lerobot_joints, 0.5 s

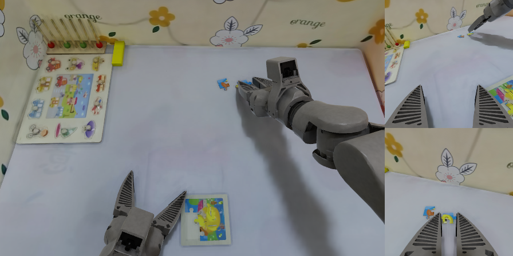R joints -27 -26 -43 -70 45 -42 -1, 638 -102 32, 70 31 -64, 41 -91 0, 35. L joints 96 7 25 -141 6 63 15, 328 93 28, 81 -6 -59, -19 -97 -17, 119. Base. Camera 227 -5 591, 42 6 -91, 13 -99 0
{"right_j1.pos": -27.3, "right_j2.pos": -26.3, "right_j3.pos": -42.5, "right_j4.pos": -70.1, "right_j5.pos": 45.0, "right_j6.pos": -42.1, "right_j7.pos": -1.2, "right_grip.pos": 29, "left_j1.pos": 95.5, "left_j2.pos": 6.8, "left_j3.pos": 24.9, "left_j4.pos": -141.0, "left_j5.pos": 6.0, "left_j6.pos": 62.8, "left_j7.pos": 14.8, "left_grip.pos": 99, "forward.pos": 0.0, "left.pos": 0.0, "turn_left.pos": 0.0}

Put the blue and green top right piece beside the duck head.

{"right_j1.pos": -27.1, "right_j2.pos": -26.6, "right_j3.pos": -42.2, "right_j4.pos": -70.9, "right_j5.pos": 45.6, "right_j6.pos": -43.1, "right_j7.pos": -1.5, "right_grip.pos": 30, "left_j1.pos": 95.3, "left_j2.pos": 6.7, "left_j3.pos": 25.0, "left_j4.pos": -140.8, "left_j5.pos": 6.1, "left_j6.pos": 63.9, "left_j7.pos": 14.7, "left_grip.pos": 99, "forward.pos": -0.1, "left.pos": -0.1, "turn_left.pos": 0.0}
